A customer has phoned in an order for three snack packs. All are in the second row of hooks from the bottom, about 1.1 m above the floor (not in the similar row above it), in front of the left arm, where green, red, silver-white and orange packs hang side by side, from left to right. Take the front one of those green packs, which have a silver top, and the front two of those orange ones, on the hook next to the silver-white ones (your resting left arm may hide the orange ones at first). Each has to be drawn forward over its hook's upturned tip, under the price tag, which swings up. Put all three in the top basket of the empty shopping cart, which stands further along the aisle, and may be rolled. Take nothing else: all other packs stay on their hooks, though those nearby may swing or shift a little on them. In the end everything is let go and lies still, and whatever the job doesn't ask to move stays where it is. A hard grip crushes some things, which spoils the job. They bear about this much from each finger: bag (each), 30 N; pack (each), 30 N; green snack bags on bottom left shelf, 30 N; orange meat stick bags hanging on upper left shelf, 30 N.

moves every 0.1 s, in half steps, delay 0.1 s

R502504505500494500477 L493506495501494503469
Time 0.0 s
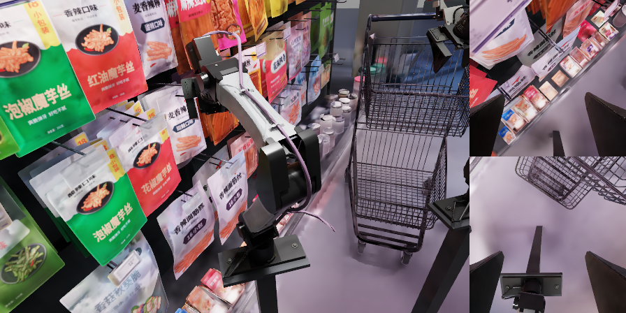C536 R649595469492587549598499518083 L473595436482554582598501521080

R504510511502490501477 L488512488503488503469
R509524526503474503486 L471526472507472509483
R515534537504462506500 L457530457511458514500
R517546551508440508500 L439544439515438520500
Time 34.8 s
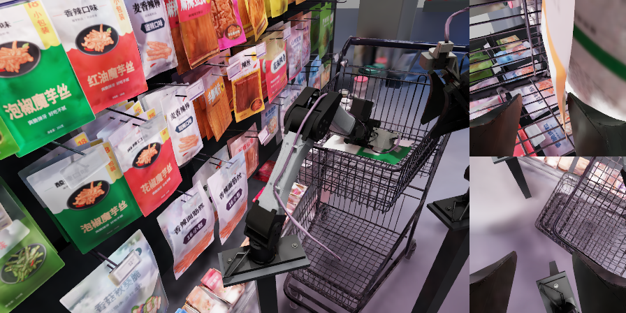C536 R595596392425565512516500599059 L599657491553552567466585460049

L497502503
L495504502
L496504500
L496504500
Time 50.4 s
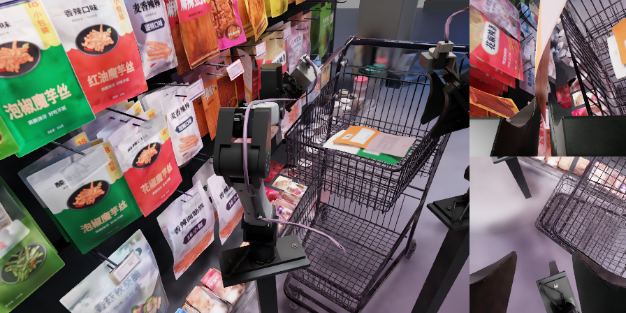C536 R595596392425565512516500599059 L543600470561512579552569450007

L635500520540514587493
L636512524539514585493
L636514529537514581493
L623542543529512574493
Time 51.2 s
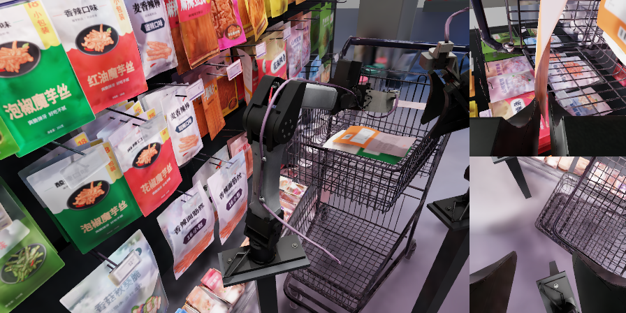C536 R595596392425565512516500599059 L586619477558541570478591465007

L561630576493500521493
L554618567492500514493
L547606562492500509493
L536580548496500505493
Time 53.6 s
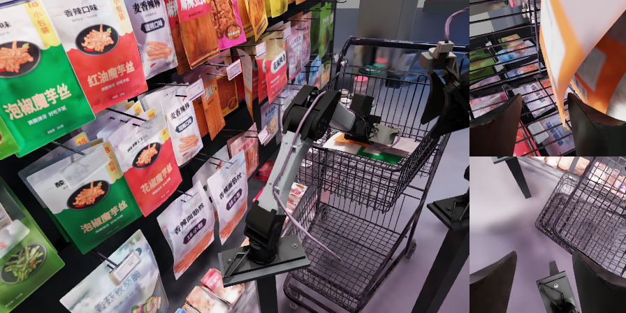C536 R595596392425565512516500599059 L599654491553552567467585460049

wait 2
L491504490497500503500
L483508479493500506500
L468510462487500510500
L458510447484500513500
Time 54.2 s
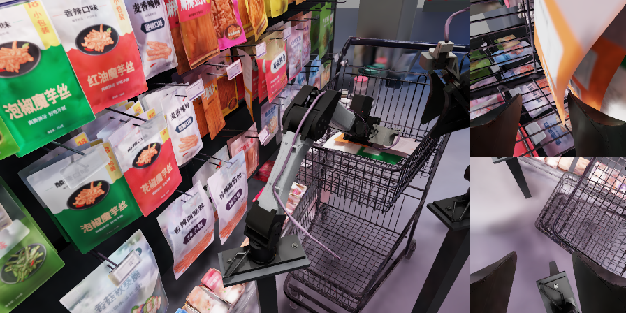C536 R595596392425565512516500599059 L596659488550560563462580454049

L449496436484498511500
L453468438489498506500
L458422447495492496500
L463392454499488487500
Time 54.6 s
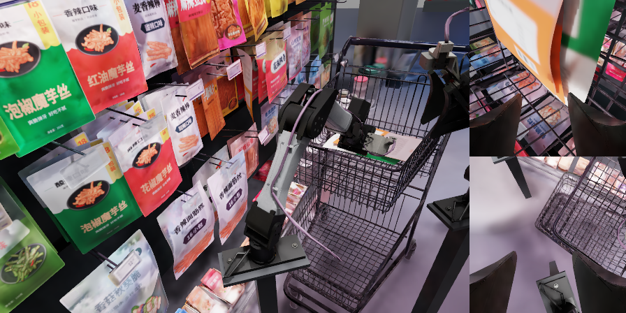C536 R595596392425565512516500599059 L588657480545567558458574447049

L464356458505480478500
L461336459509476474500
L451330463511470470500
L446334463509466469500
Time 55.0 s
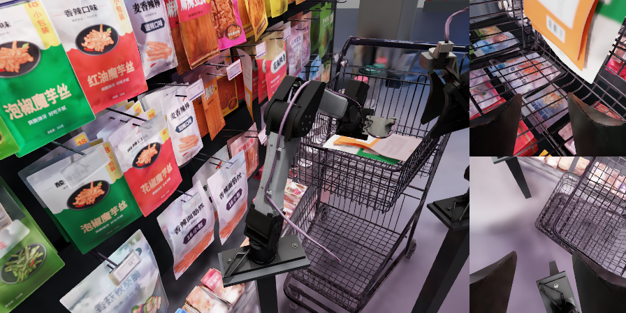C536 R595596392425565512516500599059 L584635477547560565471580447049

L427350477508456466500
L414356497508448462500
L390376533509434458460
L369396561510424456460
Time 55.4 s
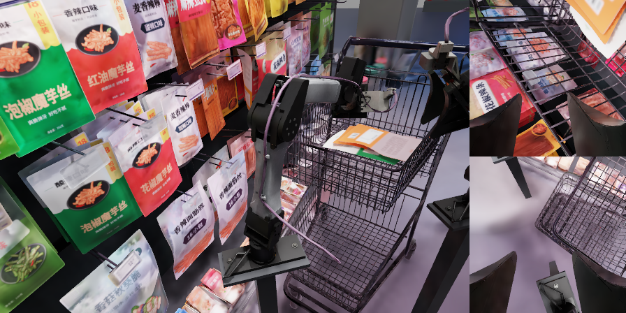C536 R595596392425565512516500599059 L574616477541552575495583445032

L350430579508418457468
L349456582503418458489
L355478583502418460500
L360502585500420461500
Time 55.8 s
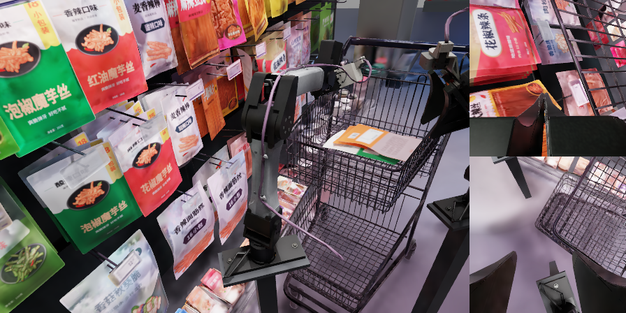C536 R595596392425565512516500599059 L547607494512543590538581456000

L371532577500428465500
L381544568503434469500
L394552559506442472500
L407556553507446475500
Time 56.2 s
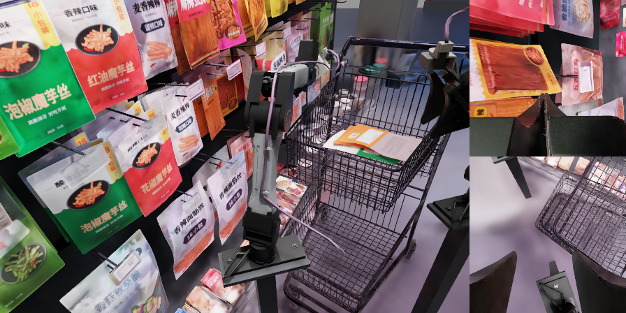C536 R595596392425565512516500599059 L528616507489544589561574471000

L412564547508452477500
L415572546508454477500
L422568538508460482500
L428562534506464485500
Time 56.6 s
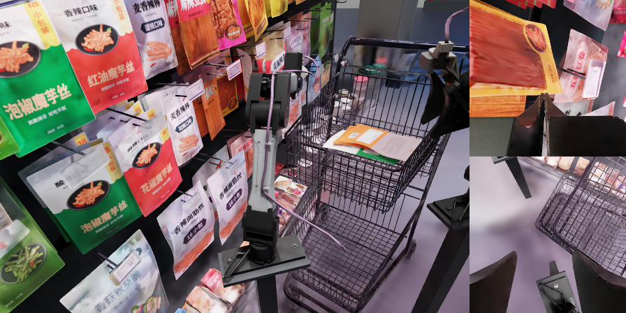C536 R595596392425565512516500599059 L514629515475544586572568487000

L441540525505472489500
L452524520506480492500
L458508517507486494500
L459506515508492497500
